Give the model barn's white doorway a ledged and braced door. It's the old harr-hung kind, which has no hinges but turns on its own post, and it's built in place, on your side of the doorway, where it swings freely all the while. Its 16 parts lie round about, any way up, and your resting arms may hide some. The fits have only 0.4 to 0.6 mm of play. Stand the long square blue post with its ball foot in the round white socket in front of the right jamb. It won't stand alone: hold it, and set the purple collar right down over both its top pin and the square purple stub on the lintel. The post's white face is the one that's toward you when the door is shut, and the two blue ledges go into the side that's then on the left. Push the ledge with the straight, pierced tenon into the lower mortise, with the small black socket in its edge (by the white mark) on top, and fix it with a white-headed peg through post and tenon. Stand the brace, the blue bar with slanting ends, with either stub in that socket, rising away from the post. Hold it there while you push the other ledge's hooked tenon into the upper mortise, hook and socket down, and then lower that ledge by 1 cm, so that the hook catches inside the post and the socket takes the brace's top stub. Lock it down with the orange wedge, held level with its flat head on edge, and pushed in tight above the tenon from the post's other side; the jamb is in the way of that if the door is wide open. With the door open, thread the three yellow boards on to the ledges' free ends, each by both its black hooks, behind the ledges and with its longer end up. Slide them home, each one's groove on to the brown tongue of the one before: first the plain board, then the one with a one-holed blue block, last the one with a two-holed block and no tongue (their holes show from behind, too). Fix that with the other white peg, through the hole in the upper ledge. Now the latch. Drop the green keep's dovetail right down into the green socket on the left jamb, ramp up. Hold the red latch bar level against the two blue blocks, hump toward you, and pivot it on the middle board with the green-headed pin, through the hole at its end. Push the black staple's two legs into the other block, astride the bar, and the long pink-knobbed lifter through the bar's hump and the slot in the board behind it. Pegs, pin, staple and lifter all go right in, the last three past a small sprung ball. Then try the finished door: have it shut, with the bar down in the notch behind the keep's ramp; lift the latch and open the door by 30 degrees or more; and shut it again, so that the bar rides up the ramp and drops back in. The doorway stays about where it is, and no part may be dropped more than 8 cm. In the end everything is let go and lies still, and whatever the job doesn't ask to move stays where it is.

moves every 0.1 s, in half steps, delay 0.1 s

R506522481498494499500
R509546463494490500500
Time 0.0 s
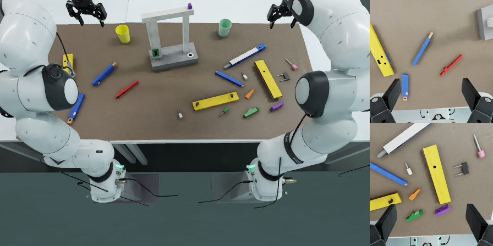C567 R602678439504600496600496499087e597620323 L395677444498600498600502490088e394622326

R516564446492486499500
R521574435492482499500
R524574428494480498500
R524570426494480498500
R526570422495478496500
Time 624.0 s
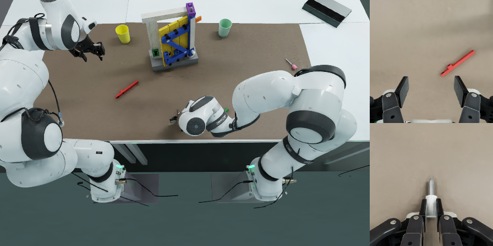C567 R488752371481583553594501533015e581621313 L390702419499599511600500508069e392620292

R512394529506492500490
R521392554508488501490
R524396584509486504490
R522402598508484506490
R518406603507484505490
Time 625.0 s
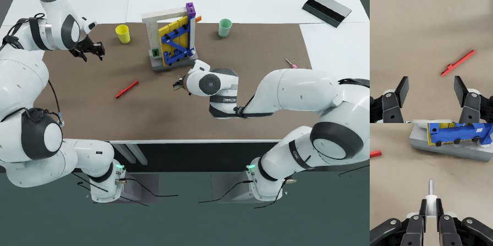C567 R492715401471576557589501545015e595618304 L390702419499599511600500508069e392620292

R496402609509480504490
R495404611509480504490
R485428600507484503490
R476456585506488502490
R468482571504492502490
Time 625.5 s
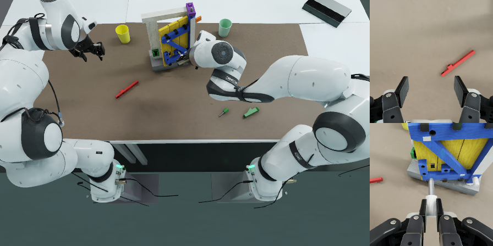C567 R493694420462572558585501553015e598618308 L390702419499599511600500508069e392620292

R465500557503494499490
R465508553503494499490
R467510549
R470508546
R473508543
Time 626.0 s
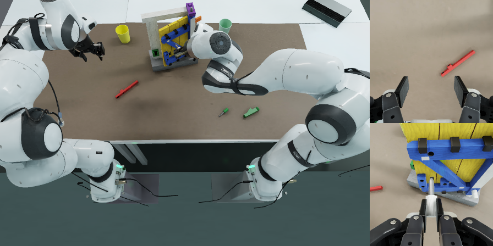C567 R490693426462572558584501554015e595619312 L390702419499599511600500508069e392620292

R474508541
R477508540
R477508540
R478508536
R483510532
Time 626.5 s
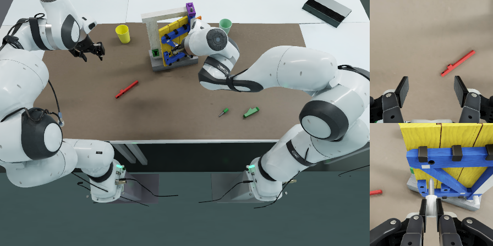C567 R487693429462572558584501554015e592619315 L390702419499599511600500508069e392620292

R486510529
R487510525
R490508524
R491508522
R490508520
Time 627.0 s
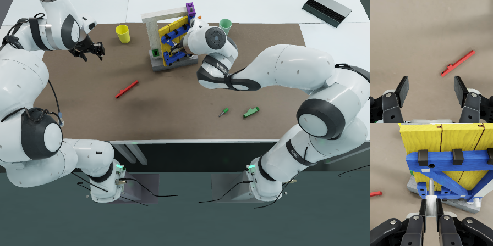C567 R487693431461572558583501555015e590619316 L390702419499599511600500508069e392620292

R492508514
R494504508
hold
R501496498
R504496495
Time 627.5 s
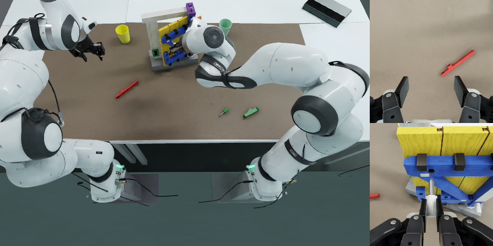C567 R485695433461571558583500556015e588620318 L390702419499599511600500508069e392620292

R504496495
R504498495
R504498495
R504498495
R504498495
R504498495
R504498495
R504498495
R504498495
R504500495
R504502495
R504504495
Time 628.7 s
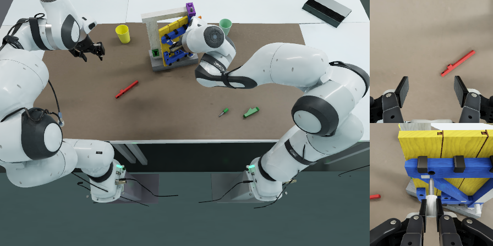C567 R485694433461571558583500556015e589620318 L390702419499599511600500508069e392620292

R504504495
R504504495
R503502497
hold
hold
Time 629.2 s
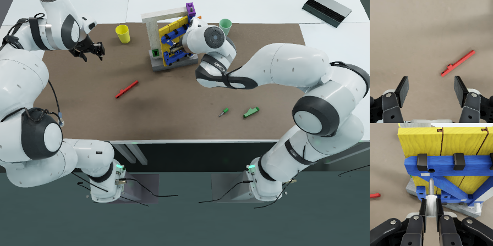C567 R486694433461571558583500556015e589620318 L390702419499599511600500508069e392620292

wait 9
R495498507
R490498513498500499490
R489498517
R485498520
R479498524501502498490
R473500528501506498490
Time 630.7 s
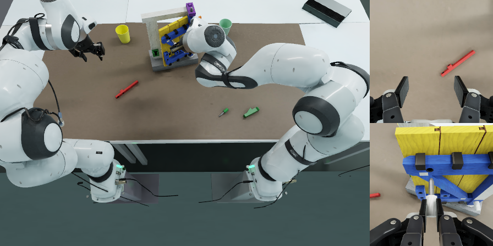C567 R486694433461572558583501555015e589620318 L390702419499599511600500508069e392620292

R464502535501516498490
R455504540501524498490
R450504547503528499490
R449506550502530501490
R453506552504528502490
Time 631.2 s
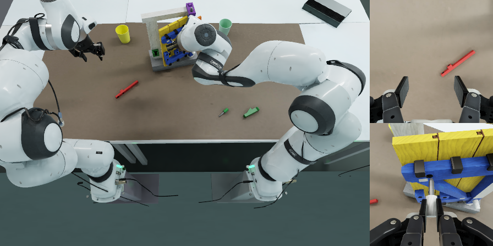C567 R483693435470573561590501544015e586621320 L390702419499599511600500508069e392620292

R455506551504526500490
R460506550504524500490
R463504547504522500490
R468504541504516500490
R471504538504512500490
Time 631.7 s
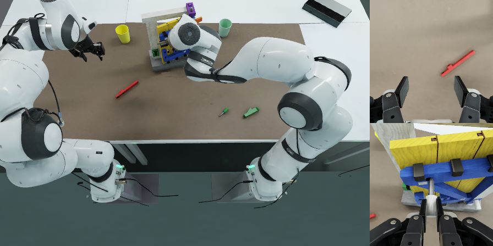C567 R479694439478574564595501531015e580622324 L390702419499599511600500508069e392620292

R475504535507510499490
R475504533507510499490
R475504533507512499490
R474504532504512500490
R473504534504512500490
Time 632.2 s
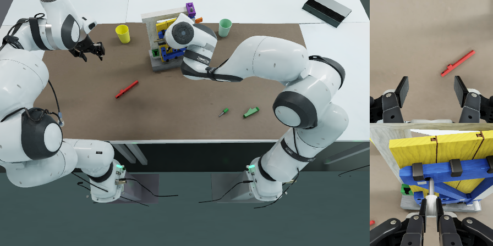C567 R478694441482574565597501526015e578623325 L390702419499599511600500508069e392620292

R475504533504508500490
R477506529506506500490
R478506526506504500490
R481506525506504500490
R482504523507504499490
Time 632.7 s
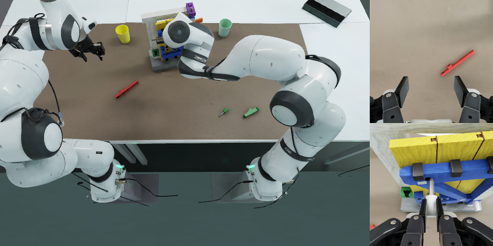C567 R477694442484574565597501523015e576624326 L390702419499599511600500508069e392620292

R482504523507502499490
R483506521
R487506516
R492504510
R498500504
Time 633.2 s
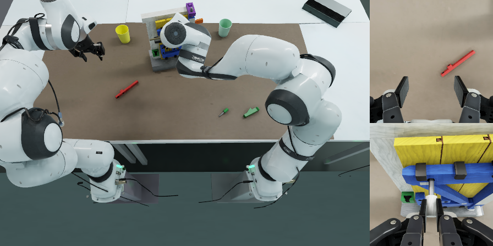C567 R475694445485572568598500522015e574625328 L390702419499599511600500508069e392620292

hold
R504498495
R504498495
R504498495
R504498495
R504498495
R504498495
R504498495
R504498495
R504498500
R503498503
R501500509
R499500513502500501490
R500500511
R498500510
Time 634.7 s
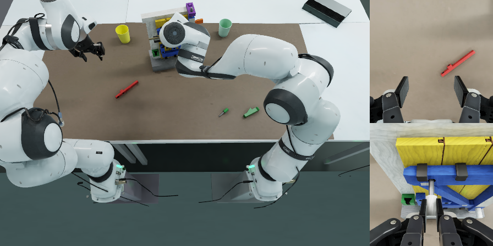C567 R475694446485572568598500522015e573626329 L390702419499599511600500508069e392620292

R496502509
R496502509
R496502509
R495502507
R495502507
R495502507
R496502505
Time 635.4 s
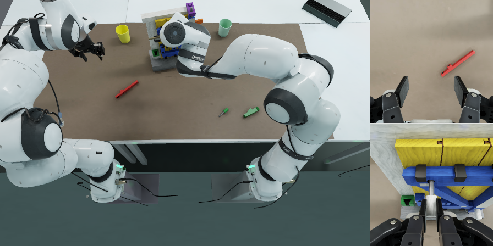C567 R475694446485571569598500522015e573626329 L390702419499599511600500508069e392620292

R496502505
R496502505
R497502503
R497500503
hold
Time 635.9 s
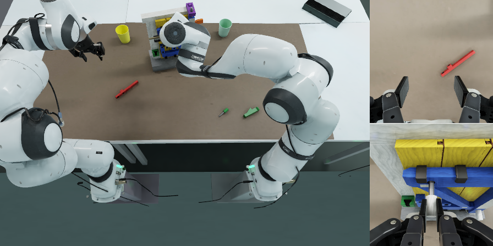C567 R474694447484571569598500522015e573626329 L390702419499599511600500508069e392620292

hold
hold
R498500506
R496500514
R497500518
R495502522
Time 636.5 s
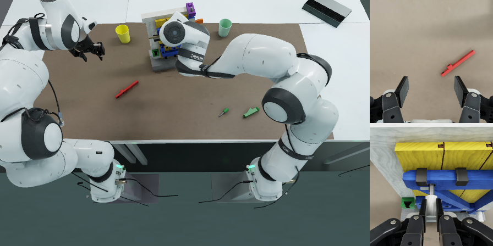C567 R474694448485571569598500522015e572626330 L390702419499599511600500508069e392620292

R494502519
R496500516
R496500514
R497500512
R496502514
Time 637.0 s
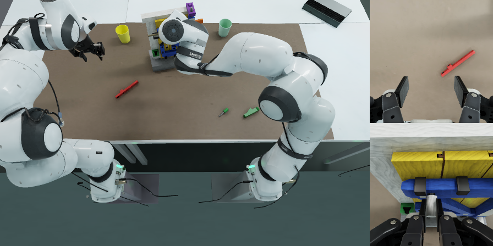C567 R473694451485570570598500521015e571627332 L390702419499599511600500508069e392620292

R498502510
R500500506
R500502506
R500500506
R500500506
R500502506
R500500506
R500500506
R500502506
R500500506
R500500506
R500502506
R500502506
R498500504498498499490
R500500500500500500490
R500500500500500500514
R500500500500500500512
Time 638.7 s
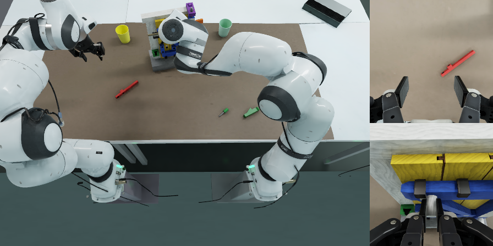C567 R473694452485570570598500521015e570628332 L390702419499599511600500508069e392620292

R500500500500500500512
hold
hold
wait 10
R504484476
R510470454
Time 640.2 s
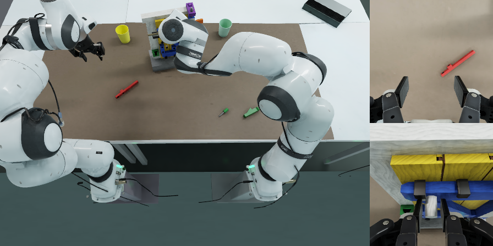C567 R473694452485570570598500521027e571627331 L390702419499599511600500508069e392620292

R517454433
R528444416
R530456423
R529472436
R553504440497510497500
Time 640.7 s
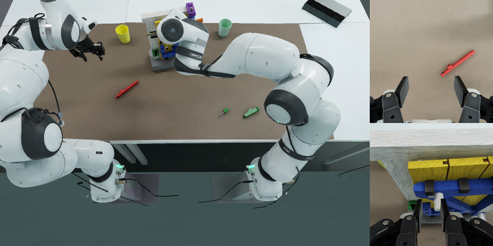C567 R472686444483569570598502522027e574625327 L390702419499599511600500508069e392620292

R575530440495520496500
R590546434495526496500
R580538438495522496500
R584534433496522498500
R590532429496524498500
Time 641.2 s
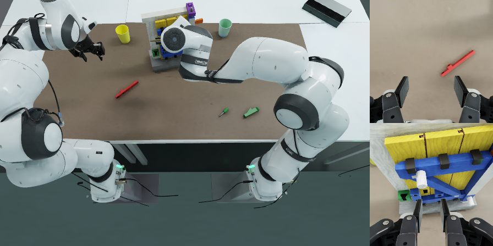C567 R481692438491570570600502510027e579622323 L390702419499599511600500508069e392620292

R599536424497528497500
R585528431497522497500
R586528429499522497500
R589530431499524497500
R598536426499526497500
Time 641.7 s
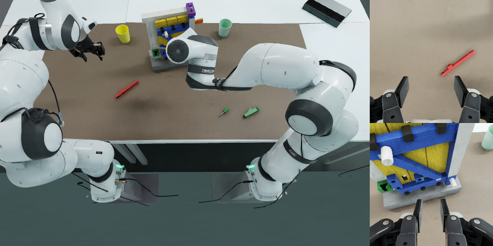C567 R491698431500572570600503496027e584621319 L390702419499599511600500508069e392620292

R585528436500522496500
R586528434500522496506
R590528434500524496506
R596532430499526497505
R584526438500520496500
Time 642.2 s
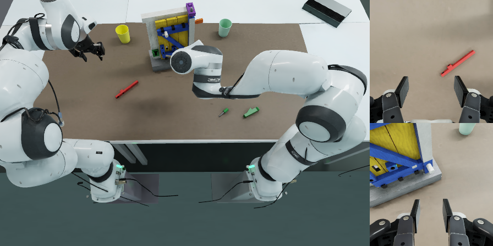C567 R504705422512573567598503479032e589619314 L390702419499599511600500508069e392620292

R587526436500522496500
R590528434500524496500
R597534428499528497500
R583526437499522497500
R586528434499522497505
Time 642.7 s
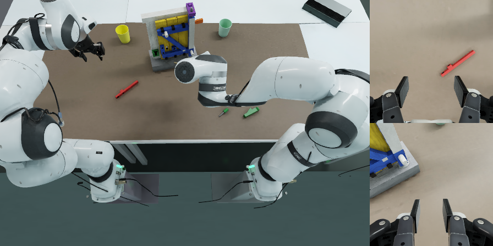C567 R514711415521573565594503466032e593619310 L390702419499599511600500508069e392620292

R591530432499524497505
R601536425497528497500
R587528432496522498500
R587530430496524498500
R591532427494526500500
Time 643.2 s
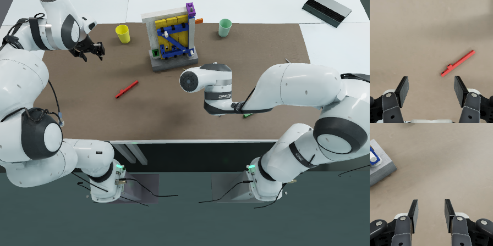C567 R525717407529573562589503454037e596618307 L390702419499599511600500508069e392620292

R599536422494530500500
R585530431494524498500
R587530430496526498500
R591532427496528498500
R599538422494530500500
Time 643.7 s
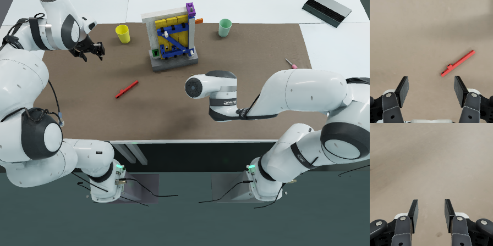C567 R537724399538574555580503440037e600618304 L390702419499599511600500508069e392620292

R587530432494524500500
R589528431496524500500
R593528428496528498500
R600534420496530498500
R585526431496524498500
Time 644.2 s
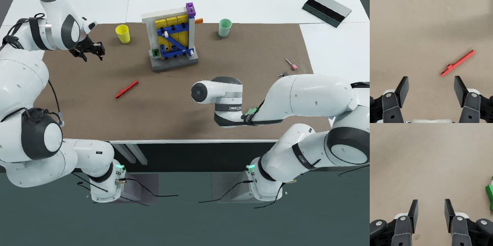C567 R549731391546575547570503428037e604619301 L390702419499599511600500508069e392620292

R587528430496524498500
R593528428496528498500
R597532423496530500500
R585526431496526500500
R579522435496522498500
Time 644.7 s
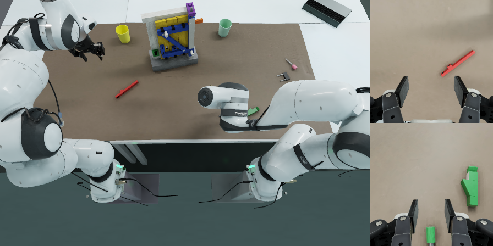C567 R561737382552576539558502419037e607619298 L390702419499599511600500508069e392620292

R572518441496520498500
R569516444496518498500
R563514448496518498500
R557512452496516500500
R551508454496514500500
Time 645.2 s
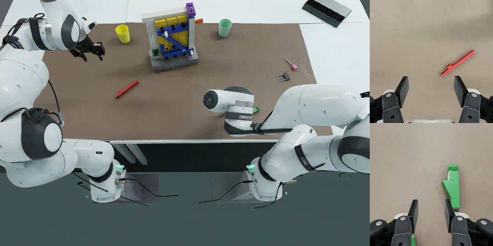C567 R568740377555576534551502414037e609620295 L390702419499599511600500508069e392620292

R548508457496512498500
R545506458498512499500
R545508460498510499500
R545508460496510500500
R541506463496510500500
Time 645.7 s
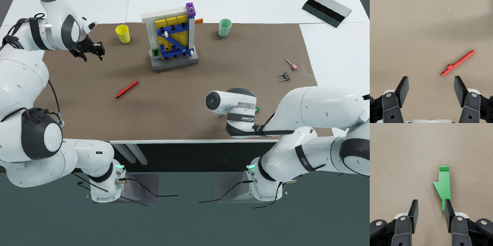C567 R571742375556576532548502412037e611620294 L390702419499599511600500508069e392620292

R536502465496508500500
R530500469496506498500
R529500471496506498500
R527500470496506498500
R527500470496506498500
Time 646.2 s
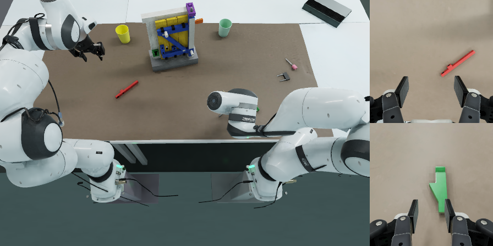C567 R572742374557576531546501411037e612621293 L390702419499599511600500508069e392620292

R523498475
R515496485
R509496493
R503496499
hold
